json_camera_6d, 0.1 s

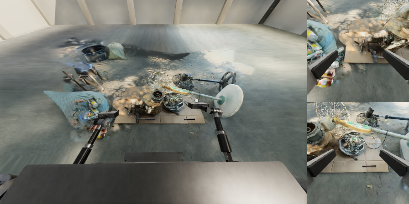R 419 10 925, 0 -19 98, 100 0 0, 82. L -416 96 916, -1 -16 99, 100 -2 1, 82. Base. Camera 1239, -1 -62 -78
{"right": {"position": [0.419, 0.010, 0.925], "rotation": [0.000, -0.982, -0.188, 1.000, 0.000, 0.002], "gripper": 0.082}, "left": {"position": [-0.416, 0.096, 0.916], "rotation": [-0.023, -0.986, -0.164, 1.000, -0.024, 0.006], "gripper": 0.082}, "base": [0.000, 0.000, 0.000]}

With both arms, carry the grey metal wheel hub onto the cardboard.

{"right": {"position": [0.419, 0.010, 0.925], "rotation": [0.000, -0.982, -0.188, 1.000, 0.000, 0.002], "gripper": 0.082}, "left": {"position": [-0.416, 0.096, 0.916], "rotation": [-0.023, -0.986, -0.164, 1.000, -0.025, 0.007], "gripper": 0.082}, "base": [0.009, -0.004, 0.004]}
